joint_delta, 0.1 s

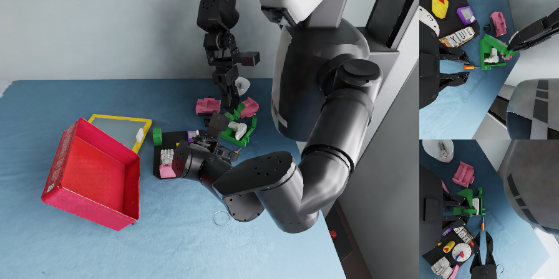R joints -152 -26 146 -139 -52 0 40, 219 -73 144, -24 15 -96, 55 83 -1, 14. L joints 93 122 62 -116 36 -5 -52, 231 48 44, -47 -63 -62, -80 60 0, 24. Camera 315 703 724, -1 -73 -68, -100 1 0

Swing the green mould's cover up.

R529456531550528436542486
